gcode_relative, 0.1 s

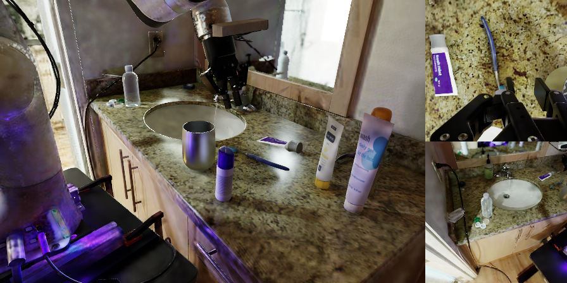R 434 -144 156, 0 -36 -93, -98 18 -7, 31. Camera -98 -572 379, 66 61 -44, 69 -73 1

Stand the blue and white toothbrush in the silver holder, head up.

G91 G1 X4.5 Y-0.2 Z-12.7 A-1.8 B0.8 C2.4 S30.3
